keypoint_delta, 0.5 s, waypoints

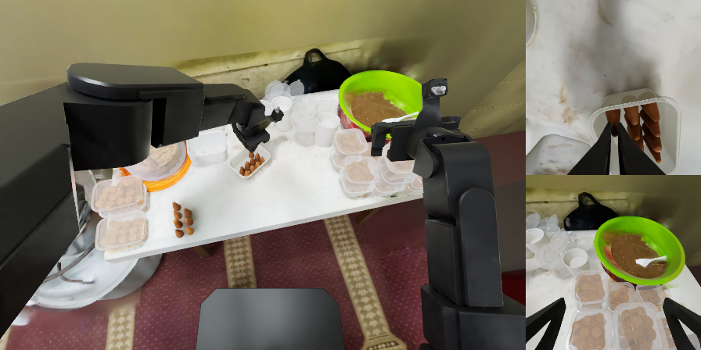R 283 374 330, 6 52 85, 99 -12 1, 99. L -36 574 425, -1 100 1, 56 1 -83, 7. Base. Camera 623, 0 87 50, 100 0 0

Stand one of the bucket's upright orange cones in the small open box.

R500500500 L500503497508501488493501510 B500500500
